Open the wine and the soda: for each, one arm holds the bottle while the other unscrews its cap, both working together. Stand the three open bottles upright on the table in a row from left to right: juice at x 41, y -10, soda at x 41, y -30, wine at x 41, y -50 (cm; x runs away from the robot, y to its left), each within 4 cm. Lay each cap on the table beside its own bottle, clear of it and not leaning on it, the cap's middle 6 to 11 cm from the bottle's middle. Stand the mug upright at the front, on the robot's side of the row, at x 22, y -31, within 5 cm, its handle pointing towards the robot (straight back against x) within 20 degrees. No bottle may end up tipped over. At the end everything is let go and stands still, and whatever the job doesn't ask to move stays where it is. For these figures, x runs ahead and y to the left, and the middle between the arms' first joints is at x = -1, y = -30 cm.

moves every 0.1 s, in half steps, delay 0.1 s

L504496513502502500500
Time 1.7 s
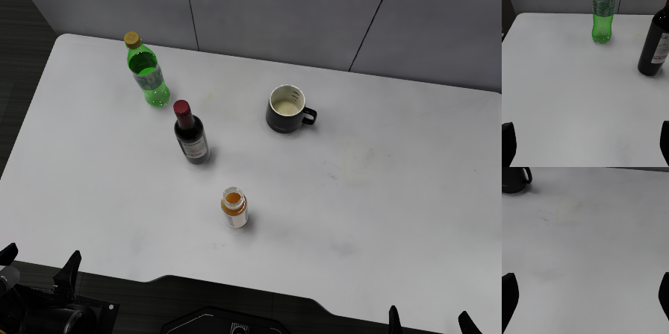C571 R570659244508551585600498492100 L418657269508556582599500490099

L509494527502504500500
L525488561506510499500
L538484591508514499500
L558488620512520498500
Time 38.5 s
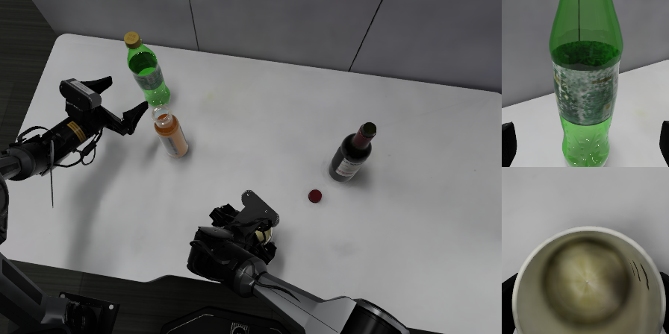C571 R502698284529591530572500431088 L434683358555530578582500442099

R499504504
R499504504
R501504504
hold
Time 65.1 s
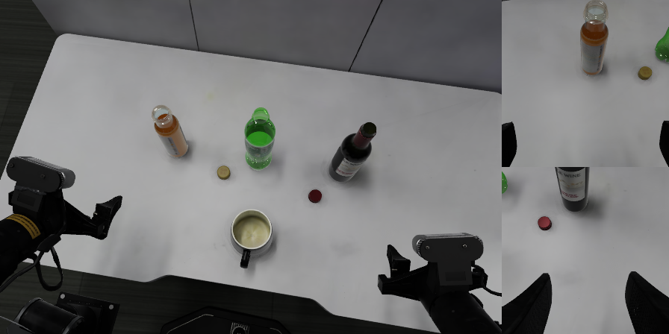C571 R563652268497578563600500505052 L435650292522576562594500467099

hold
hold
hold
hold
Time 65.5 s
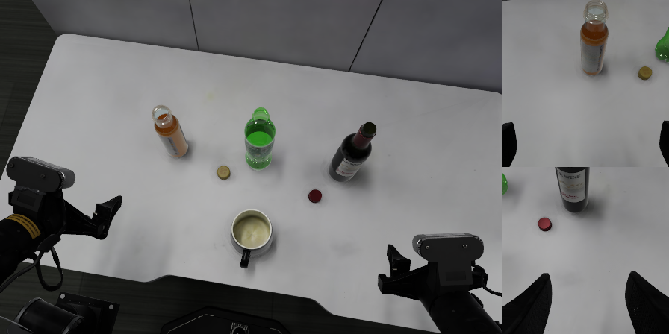C571 R563652268497577563600500505052 L435650292522576562594500467099

hold
hold
hold
hold
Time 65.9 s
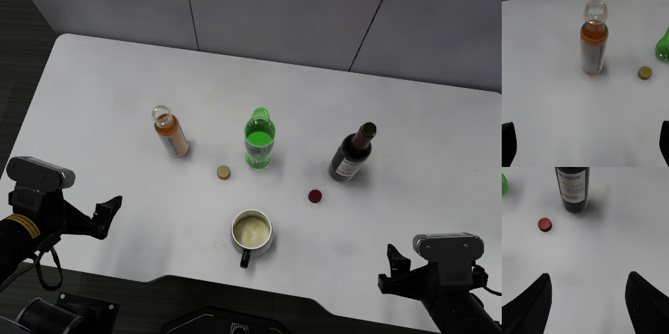C571 R563652268497577563600500505052 L435650292522576562594500467099

hold
hold
hold
hold
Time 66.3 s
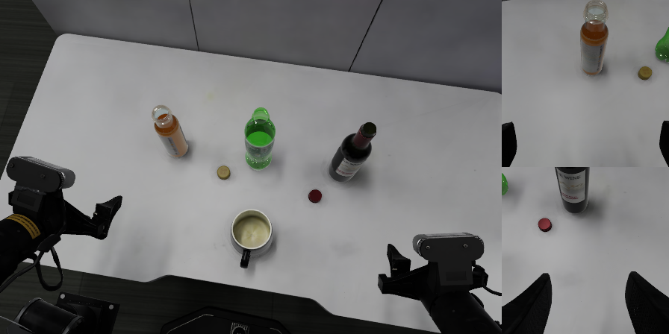C571 R563652268497577563600500505052 L435650292522576562594500467099

done
